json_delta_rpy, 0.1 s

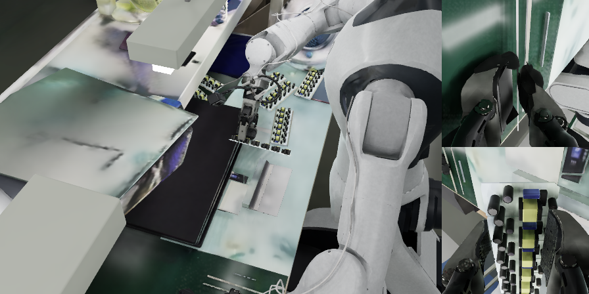R 325 4 149, 0 67 -75, 0 -75 -67, 43. L 212 408 15, 0 -79 -61, 0 -61 79, 1. Camera 90 878 1044, 23 -66 -72, -94 -33 0

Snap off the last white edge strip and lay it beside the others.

{"right": {"grip": 0.00}}
